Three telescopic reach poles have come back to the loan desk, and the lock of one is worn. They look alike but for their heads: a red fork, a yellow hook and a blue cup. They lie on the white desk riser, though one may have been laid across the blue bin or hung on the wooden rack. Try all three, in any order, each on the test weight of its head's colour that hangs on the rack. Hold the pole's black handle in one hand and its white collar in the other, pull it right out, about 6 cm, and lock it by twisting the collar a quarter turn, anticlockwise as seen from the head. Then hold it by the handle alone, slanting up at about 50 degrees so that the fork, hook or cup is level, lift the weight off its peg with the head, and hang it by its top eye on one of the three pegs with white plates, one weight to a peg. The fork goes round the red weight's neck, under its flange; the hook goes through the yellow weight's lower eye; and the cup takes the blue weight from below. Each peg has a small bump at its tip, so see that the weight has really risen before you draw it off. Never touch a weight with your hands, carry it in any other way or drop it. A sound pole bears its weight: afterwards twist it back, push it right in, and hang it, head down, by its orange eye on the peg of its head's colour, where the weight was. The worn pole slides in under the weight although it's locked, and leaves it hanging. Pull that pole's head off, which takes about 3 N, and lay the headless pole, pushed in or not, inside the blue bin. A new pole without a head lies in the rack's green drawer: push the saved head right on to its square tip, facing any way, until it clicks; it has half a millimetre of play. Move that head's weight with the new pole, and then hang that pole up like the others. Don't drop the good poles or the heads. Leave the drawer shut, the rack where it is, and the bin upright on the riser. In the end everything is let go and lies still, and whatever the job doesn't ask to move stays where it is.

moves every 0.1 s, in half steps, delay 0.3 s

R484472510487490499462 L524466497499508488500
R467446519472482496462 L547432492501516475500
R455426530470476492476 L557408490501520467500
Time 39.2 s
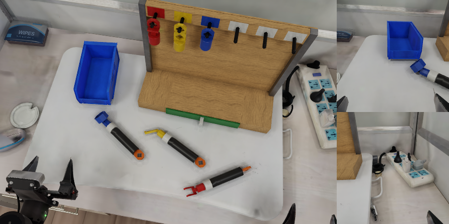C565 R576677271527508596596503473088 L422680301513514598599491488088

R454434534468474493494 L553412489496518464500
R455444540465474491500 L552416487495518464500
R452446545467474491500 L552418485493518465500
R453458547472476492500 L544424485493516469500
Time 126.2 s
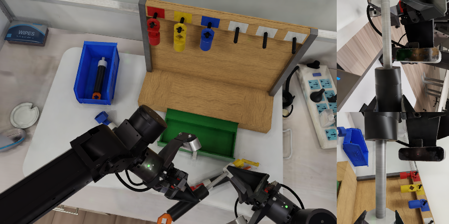C565 R524659290421494561512401505026 L506656273575549456538413467024

R509484506514510509490 L502484502464494473490
R509484506511510506490 L503484503476496483490
R510486508509510504490 L503486505490498492490
R510490508507508503490 L501490506
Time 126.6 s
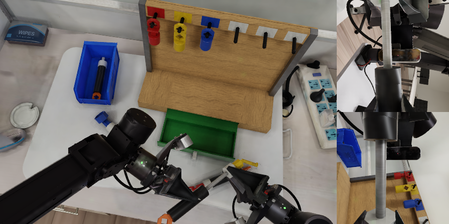C565 R524659290421487560516401500026 L506656273583527451524404488024

R510494508504508501490 L501496504
R508496507502508500490 L501496504
R508496507502508500490 L501496504
R508498507502506500490 L499498504
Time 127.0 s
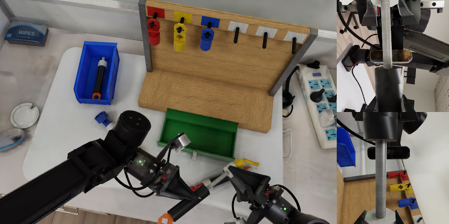C565 R524657290422483561518402496026 L506655273585519451519402495024

R506498507
R505498505
R505500505
R505500505
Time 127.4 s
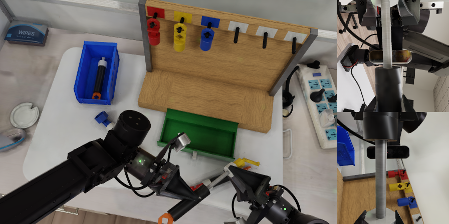C565 R524657290423483561518402496026 L506654273585518451519402496024

R505500503
R503500503
R503500503
R503500503
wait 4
R502500502500502502522
R502500502500502502522
R500498498500500500517
R480502482498486498500 L504496501
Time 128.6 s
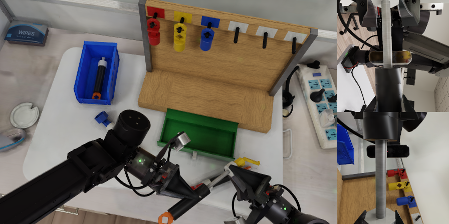C565 R524657291423483562518402495026 L507655274585519451519402495024

R480504482498484498500 L504496501505500497490
R485504487498488500500 L502498502
R490502492498494500500 L502498502
R514502479 L498498502
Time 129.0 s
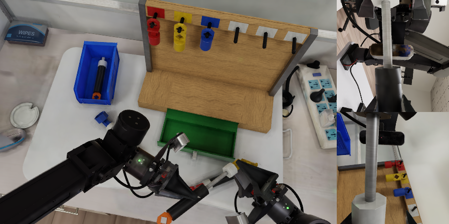C565 R527656293427482566518402492046 L506655273585518451520402498024

R535506462500496500500 L495498503
R541512463 L484500510510492500490
R536514468500498500500 L475504516519484502490
R521520481484504503500 L467504519523480503490
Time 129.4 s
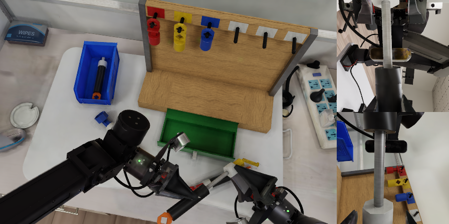C565 R526657290425482563518402494046 L506654273585518451519402497024

R509524492469506509500 L464506522523480503490
R501532506457510511500 L462504522523482503490
R497538515453512512500 L463504520525482503490
R495538517453516512500 L461504520526482505490
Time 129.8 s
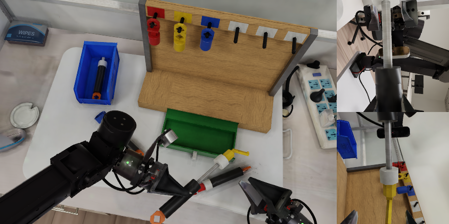C565 R533659284425484565519402498046 L501653276589523461519403486024

R497536517456516513500 L461504520526482505490
R497534517458518513500 L461504520524482507490
R497534515460518513500 L461506520524484507490
R497530515460520515500 L462506522524484507490
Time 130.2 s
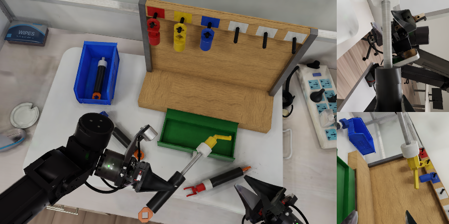C565 R532665285431497572527406522046 L494652279593529475522406473024

R497528515460520515500 L461506520524484507490
R495526515463522516500 L461504520524482509490
R495526513463522516500 L459504521524482509490
R497522513464524516500 L460506523524484509490
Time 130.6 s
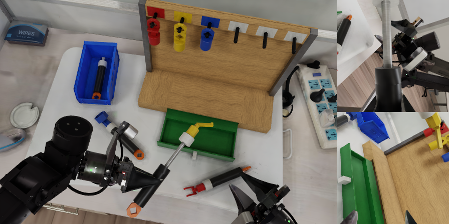C565 R531671288439511578537417541046 L486652283593534490528412461024

R497520513466526515500 L460506523523484512490
R497518513467526517500 L459506521523484512490
R497518513467528517500 L459506521523484512490
R497518513469528517500 L460506523523484513490
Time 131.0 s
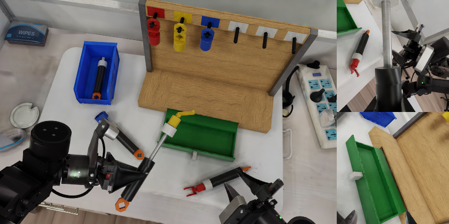C565 R530676290448525582551432552046 L479651286592538505535421450024

R496516511469530517500 L460504523523484513490
R496514511471530518500 L457504521524484515490
R497512513471532518500 L457504521524484515490
R499512513473534518500 L458506523522484516490
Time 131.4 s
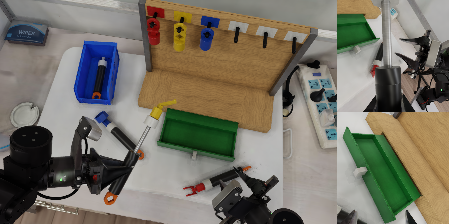C565 R528679292459537584566448555046 L472650289589541520545432442024

R498510511473534516500 L458506523522484516490
R496508511475534516500 L458504523520484516490
R496508511477536517500 L457504521520484516490
R498508509479538517500 L457504521520484518490
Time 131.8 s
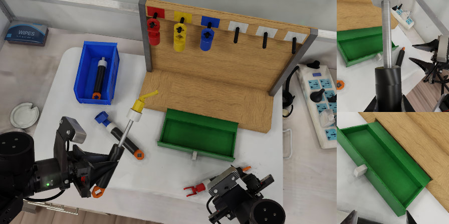C565 R527681294470547583579463550046 L465649292584544533554444437024

R498506509479538515500 L458502523520484518490
R498504511481538514500 L458504523520484518490
R498504511481540514500 L456502524521484520490
R498504509483540514500 L456502524521484520490
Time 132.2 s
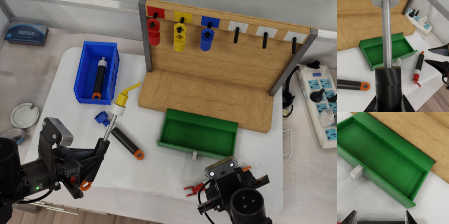C565 R525683296484558580592479534046 L457648296575545548565460435024

R500502508484540514500 L456500524519484521490
R503502503490528508500 L471502516511488514490
R503500503491526506500 L475502516511490512490
R501498504493524506500 L473500516511488512490
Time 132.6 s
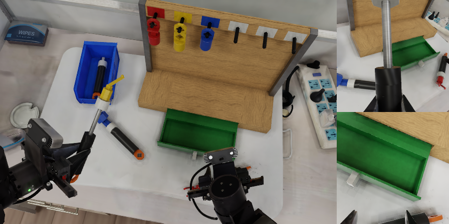C565 R524683298497567574599491513046 L449648299565545561574477437024

R499498504493524506500 L473498518513488512490
R503500503495518503500 L479498517510490508490
R503500503497518503500 L483500514508492509490
R503500503497520503500 L481500514508490510490
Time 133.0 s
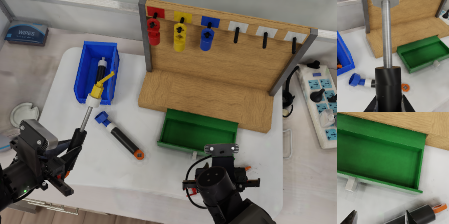C565 R523683299505571570600496498046 L445647301559545567579487440024

R503498503495520503500 L479500515508490510490
R502498502495520503500 L479500515508490510490
R504498501496516501500 L484500512506492509490
R504498501500510498500 L488500509503494503490
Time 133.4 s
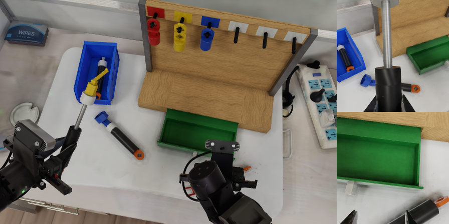C565 R523684300509573567599499488046 L442647302555544571581493442024

R504498501 L491498508
R502498502 L495498507
R502496502 L495500507
R503496503 L497498505
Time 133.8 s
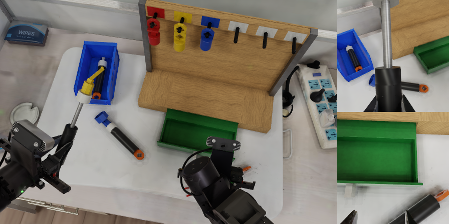C565 R523684300514575564598500479046 L440647303550544574583499444024

R502498502 L497498505
L497498505
L497498505
L497498503
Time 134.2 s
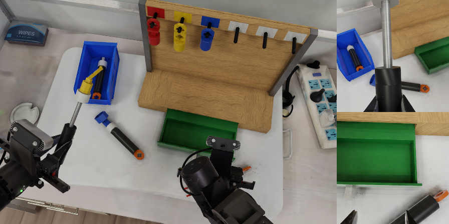C565 R523683300515575565598500478046 L439647303550544574583499445024

hold
hold
hold
hold
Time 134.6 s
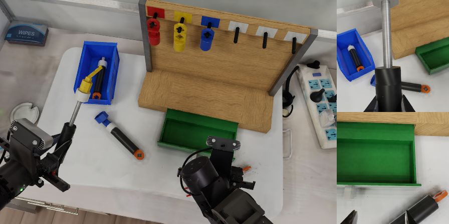C565 R523683300515575565598499478046 L439647304550544575584499445024

R505524503
R508548509
R508558510502500500500
R505554513
R501548514505498503500
R501548514505498503500
R500538518
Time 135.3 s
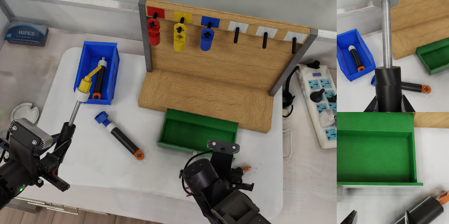C565 R525692301517575564597498477046 L439647304549544575584499445024

R498528521
R498512529501496504500
R500502537501496504500
R502500547
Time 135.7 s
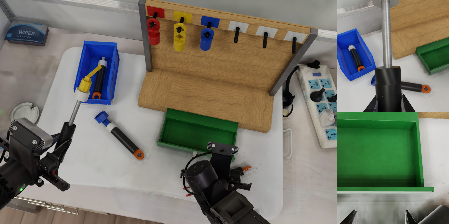C565 R526700303517573566597499476046 L439647304549544575584499445024

R506496558
R510494565
R511494569
R513494569
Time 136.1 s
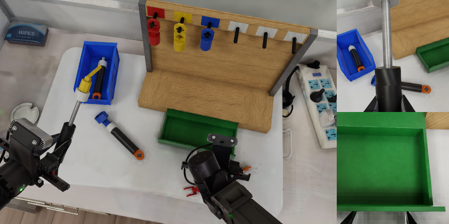C565 R526702310516574566597499477046 L439647304549544575584499445024

R511496561
R507496542
R505496536
R505496534
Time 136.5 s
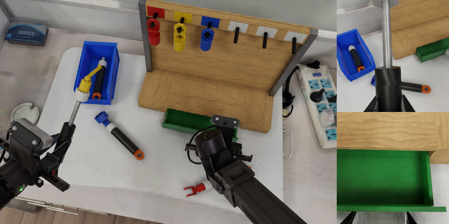C565 R529702322515574566597500477046 L439647304549544575584499445024

R505496534
R503496526
R503496522
R502496520
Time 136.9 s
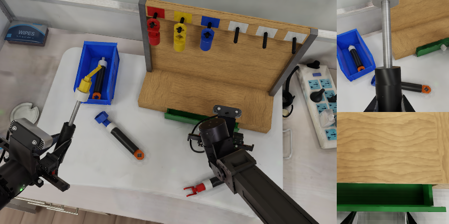C565 R531702329515574566597500478046 L439647304549544575584499445024

R502496520
R501496514
R501494516
R503492522
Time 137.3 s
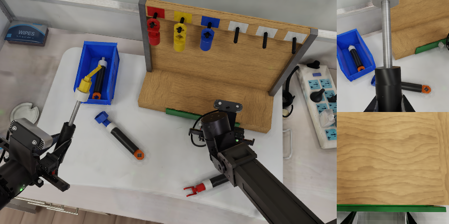C565 R531702332515574566598500478046 L439647304549544575584499445024

R505492522
R505488522507502503500
R505484522509502502500
R505484522509502502500
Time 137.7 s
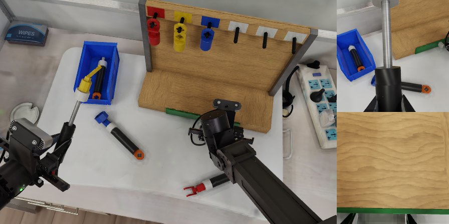C565 R531703332515576564598498479046 L439647304549544575584499445024

R505484522511502502500
R505484522511502502500
R505482523511502502500
R505484522511502502500
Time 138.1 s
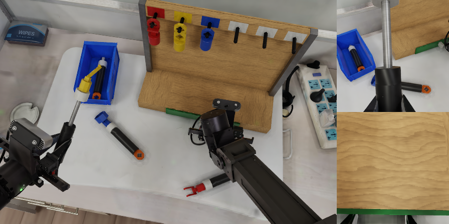C565 R531704332515576563598498479046 L439647304549544575584499445024

R505484522511502502500
R505484522511502502500
R503468503511504502500 L520510500503496497490
R501454485513504501500 L541518500505490497490
R500448473511502502500 L550524506505484497490
R495456468 L546526513505480497490
R507456466511486506500 L544524515505478495490
R523446462521476510500 L544520515507480494490
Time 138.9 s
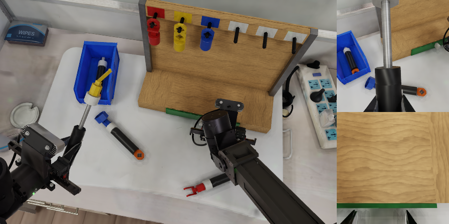C565 R532701331517575564597498477046 L444648303550543575583500445024

R527434472529468512500 L545516517509482494490
R528428478533468511500 L543514518509482494490
R514450487524476507500 L527508513505486497490
R511450485524474507500 L526508515505486497490
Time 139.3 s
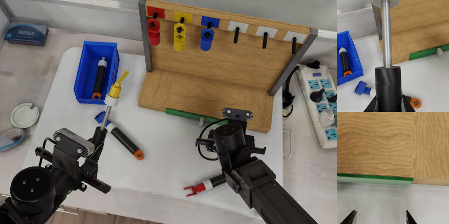C565 R534693323510571570599502483046 L454654304543540581588501452024

R520444477526470509500 L535512519505486497490
R517450484522478508500 L526510515505490497490
R513446485524476507500 L526506517507490494490
R517446474528470506500 L535504521507488494490
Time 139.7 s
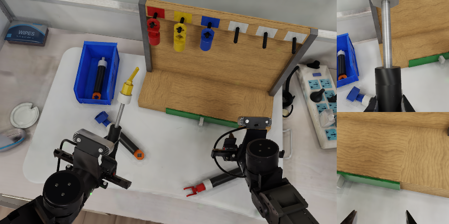C565 R540682318494558581599510500046 L463657307537536586591502460024

R514452481524476505500 L528504517505490497490
R512448481526476507500 L526502519505490495490
R519444472528472508500 L534504524507488494490
R514450479526478505500 L526506517505492497490
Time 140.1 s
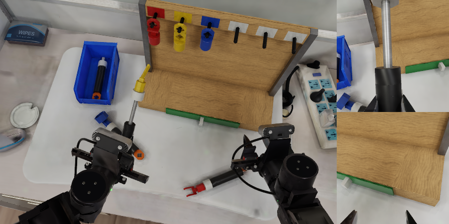C565 R546673315482545587598514513046 L470660310533534588593503464024

R510446478528476504500 L525504519505490495490
R518442470530472506500 L532502526507488494490
R513450477526478505500 L526504519505492497490
R511448475528476504500 L526504519505492497490
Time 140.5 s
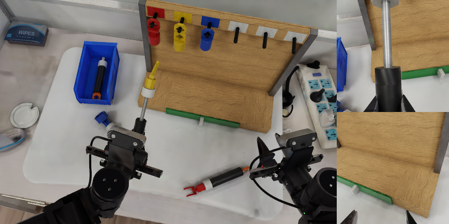C565 R551665311470532590595515526046 L476662313530531590595502468024

R520444467532472506500 L532504526507490496490
R515452472527478502500 L525506519505492497490
R508450472525478503500 L520504518503492497490
R512452471526478505500 L519500521505490497490
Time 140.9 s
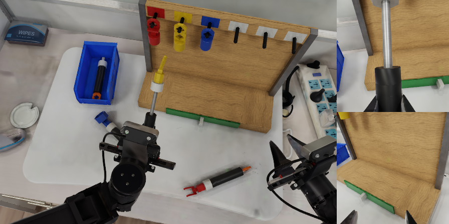C565 R555658307460519590592515537046 L481663317527528592596502472024

R515454472526480505500 L521504520503492497490
R502470479517484503500 L509502512504494499490
R502476481515486503500 L504498511
R506478482515486503500 L502498512
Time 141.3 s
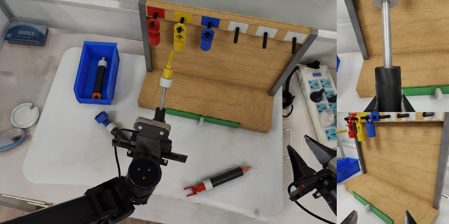C565 R560649303451503587587510549046 L487665321524526594597501475024

R506478482515488503500 L502500512
R503478483515488501500 L502500510500500502490
R501482485512490499500 L502500510
R501486485510490500500 L502500508
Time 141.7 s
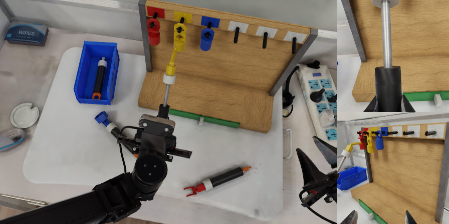C565 R563643300444491583582507556046 L490666324522524594597501477024

R499492488506492501500 L501502506
R499492488504494499500 L501502504
R501490487 L501502506
R500494492 L499500504
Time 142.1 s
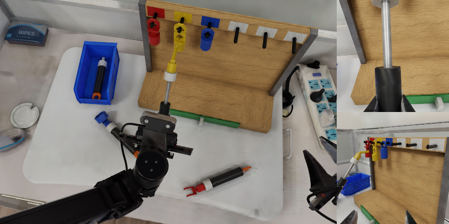C565 R564640298441485579580504560046 L490666326522525594597501477024

R499496494
R497498495
R497498495
R497498495
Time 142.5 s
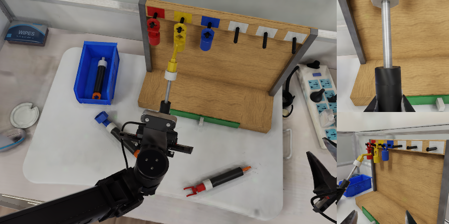C565 R565639298440484579579505561046 L490666326522525594597501477024

R497498495
R497498497
hold
hold
